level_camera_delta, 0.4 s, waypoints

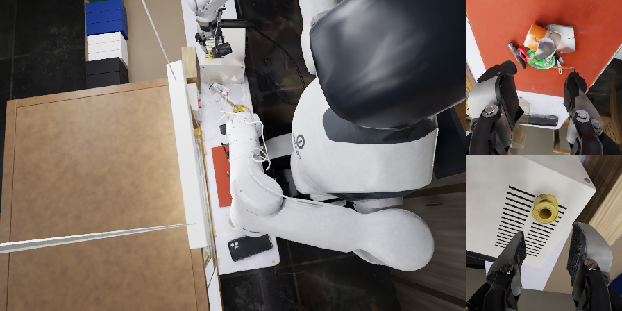R -92 874 667, 0 100 0, -93 0 -38, 42. L 22 1000 231, -5 98 -18, 95 10 29, 41. Camera 1094, 0 97 24, 100 0 0

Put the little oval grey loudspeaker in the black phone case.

R500500500500500500499 L498501500502444508499
